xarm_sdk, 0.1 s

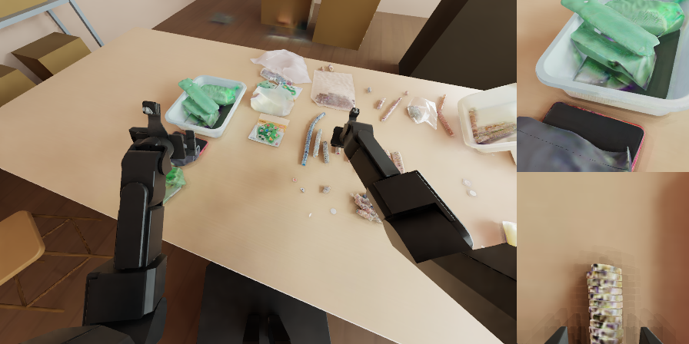R 669 -307 21, 48 -15 -87, -29 -96 0, 36. L 561 265 196, 91 8 -41, 4 -99 -12, 99. Base. Camera 218 25 562, 50 0 -86, -1 -100 0
right.set_servo_cartesian([668.9, -307.3, 21.4, 180.0, -30.0, -16.8])
right.set_gripper_position(308)
left.set_servo_cartesian([560.9, 264.9, 196.5, -163.5, -64.6, -12.9])
left.set_gripper_position(841)
base.move(0.0, 0.0, 0.0)

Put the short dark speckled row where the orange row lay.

right.set_servo_cartesian([666.5, -303.4, 24.6, 180.6, -28.8, -16.8])
right.set_gripper_position(338)
left.set_servo_cartesian([560.9, 264.8, 196.3, -163.6, -64.5, -12.9])
